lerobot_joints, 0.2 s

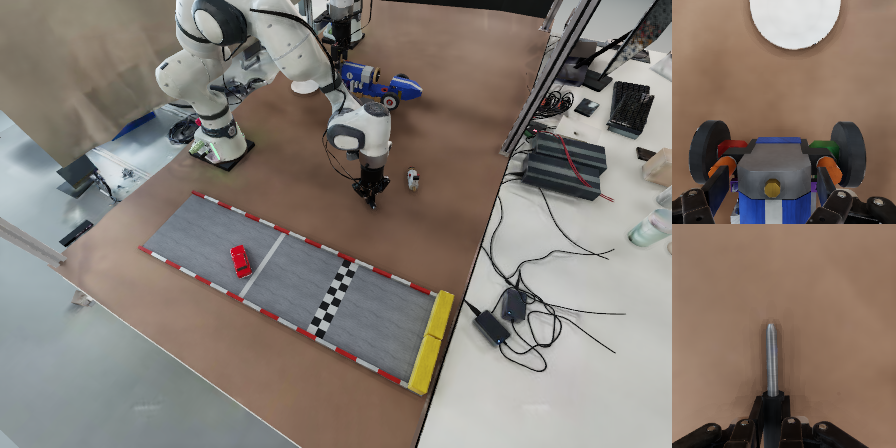R joints -6 34 9 -115 -19 151 -118, 611 -483 16, 6 -6 -100, 68 73 0, 18. L joints -23 18 -46 -120 16 131 98, 230 1 179, -1 0 -100, -8 100 0, 76. Camera 846 -1128 869, -28 48 -83, 87 49 -2
{"right_j1.pos": -5.7, "right_j2.pos": 34.3, "right_j3.pos": 9.5, "right_j4.pos": -115.2, "right_j5.pos": -19.3, "right_j6.pos": 151.5, "right_j7.pos": -117.9, "right_grip.pos": 21, "left_j1.pos": -22.8, "left_j2.pos": 18.0, "left_j3.pos": -45.9, "left_j4.pos": -119.7, "left_j5.pos": 16.1, "left_j6.pos": 131.5, "left_j7.pos": 98.2, "left_grip.pos": 86}

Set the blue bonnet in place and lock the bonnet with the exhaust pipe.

{"right_j1.pos": -5.7, "right_j2.pos": 34.3, "right_j3.pos": 9.5, "right_j4.pos": -115.2, "right_j5.pos": -19.3, "right_j6.pos": 151.5, "right_j7.pos": -117.9, "right_grip.pos": 0, "left_j1.pos": -23.8, "left_j2.pos": 18.4, "left_j3.pos": -45.1, "left_j4.pos": -120.1, "left_j5.pos": 18.0, "left_j6.pos": 132.2, "left_j7.pos": 96.6, "left_grip.pos": 87}
